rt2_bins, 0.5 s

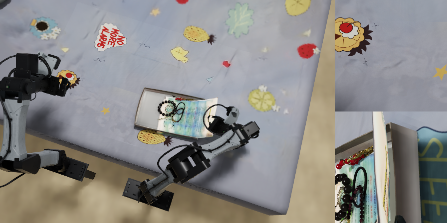R 383 -358 108, 52 61 -60, 5 -72 -69, 7. L 278 243 316, 47 0 -88, 1 -100 1, 98. Camera -4 -291 1366, 27 9 -96, 31 -95 0

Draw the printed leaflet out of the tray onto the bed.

0 127 147 163 98 124 130 255 128 128 128 128 128 128 0
